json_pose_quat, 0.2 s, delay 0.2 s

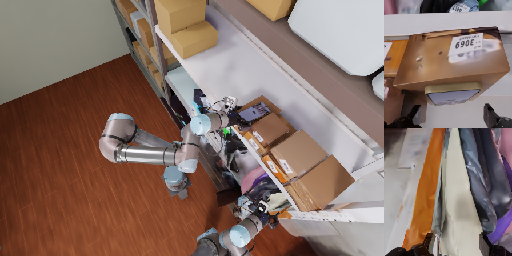R 366 -159 363, 87 -6 -50, 3 100 -6, 67. L 438 271 649, 90 -6 -44, 6 100 -2, 87. Camera -21 34 1403, 23 37 -90, 85 -52 0
{"right": {"position": [0.366, -0.159, 0.363], "rotation": [0.500, 0.001, 0.865, -0.032], "gripper": 0.067}, "left": {"position": [0.438, 0.271, 0.649], "rotation": [0.530, 0.020, 0.848, -0.022], "gripper": 0.087}}

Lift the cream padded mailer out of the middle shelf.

{"right": {"position": [0.366, -0.159, 0.362], "gripper": 0.066}, "left": {"position": [0.423, 0.274, 0.696], "rotation": [0.463, 0.054, 0.882, 0.072], "gripper": 0.088}}
